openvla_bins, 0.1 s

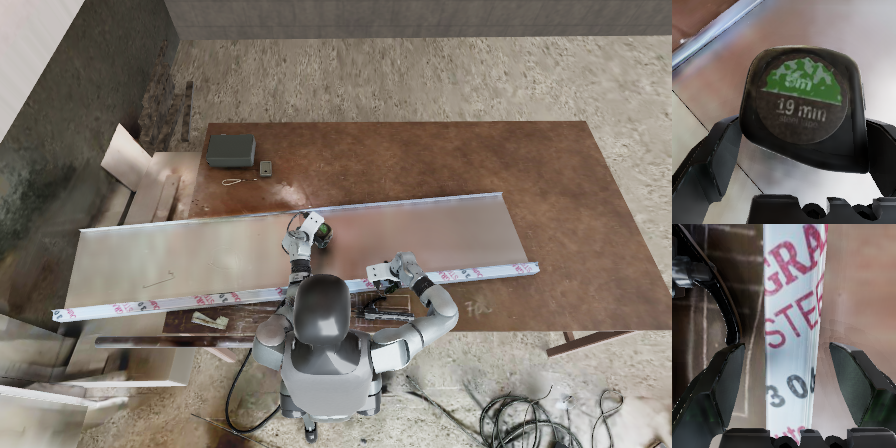R 162 196 1183, -25 50 83, -11 -86 49, 60. L -62 41 1243, 42 -7 90, 78 54 -32, 77. Camera 1160, 1 -49 -87

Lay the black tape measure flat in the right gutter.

128 128 128 128 128 128 187 137 131 128 127 132 135 112
